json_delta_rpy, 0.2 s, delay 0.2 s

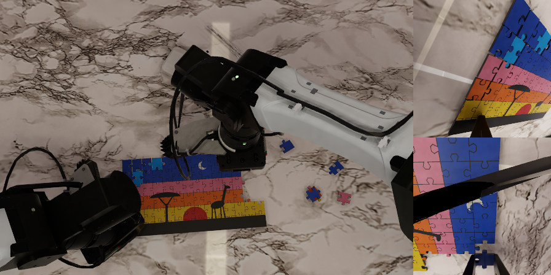R 252 -60 26, -4 0 -100, 100 9 -4, 18. L 143 88 17, 19 -43 -88, 52 -71 47, 0. Camera -2 -4 859, 32 -1 -95, 2 -100 2

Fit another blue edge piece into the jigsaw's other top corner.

{"right": {"position": {"x": -0.1, "y": 0.6, "z": -2.7}, "grip": 0.17}}
